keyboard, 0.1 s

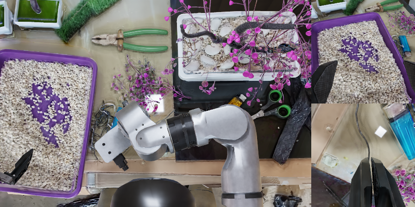R -38 854 109, 0 100 0, -60 -1 80, 2. L -273 722 74, 35 58 73, 92 -6 -39, 82. Camera 892, 0 98 20, 100 0 0

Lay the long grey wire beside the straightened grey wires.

R> d16 r1 w1 q3 x2
